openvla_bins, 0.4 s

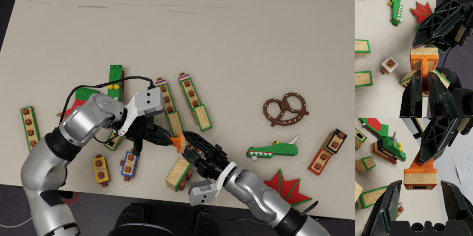R 16 52 753, -75 -58 32, 17 -64 -75, 45. L -18 49 742, 78 38 49, 3 76 -65, 5. Camera 919, 0 -30 -95

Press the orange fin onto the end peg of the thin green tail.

142 140 123 133 132 122 142 124 128 129 133 126 132 0
